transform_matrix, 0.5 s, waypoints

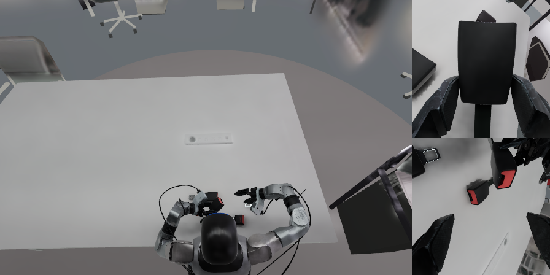R 245 -114 158, 4 79 -62, 24 59 77, 75. L 213 20 103, 11 -89 -45, -82 -33 46, 49. Camera -91 28 1240, 53 2 -85, -1 -100 -3
right matrix: -0.969 0.243 0.045 0.245 0.184 0.591 0.785 -0.114 0.164 0.769 -0.618 0.158; gripper: 0.075
left matrix: 0.561 -0.821 0.107 0.213 -0.320 -0.334 -0.886 0.020 0.763 0.463 -0.450 0.103; gripper: 0.049

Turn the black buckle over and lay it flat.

right matrix: -0.707 0.707 0.037 0.250 0.625 0.598 0.502 -0.156 0.333 0.378 -0.864 0.149
left matrix: 0.157 -0.987 0.026 0.187 -0.801 -0.143 -0.581 0.043 0.577 0.070 -0.813 0.069; gripper: 0.028
